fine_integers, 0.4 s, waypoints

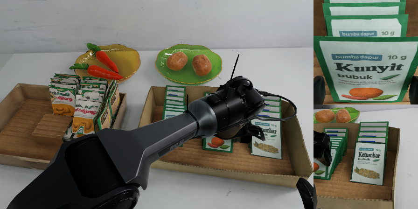R 178 -280 140, 96 7 -27, 5 -100 -8, 100. L 351 -131 57, 35 -8 -93, -19 -98 1, 75. Camera 6 22 530, 70 1 -72, -1 -100 -2
17816,-28031,14035,-24300,113,-18453,9980,35139,-13140,5660,30292,-2933,5575,7545

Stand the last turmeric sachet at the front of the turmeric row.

17823,-28041,14038,-24309,106,-18458,9980,35370,-12990,4954,30299,-2942,5526,7136
